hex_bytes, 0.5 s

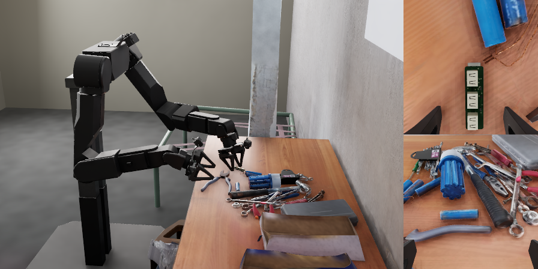R 36 709 1545, 93 37 -8, -9 0 -100, 100. L 144 780 1749, 26 94 -22, -63 0 -78, 55. Camera 794, 0 34 94, 100 0 0

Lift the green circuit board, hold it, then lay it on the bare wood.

8008008008008008000158028108048088047F9FFF
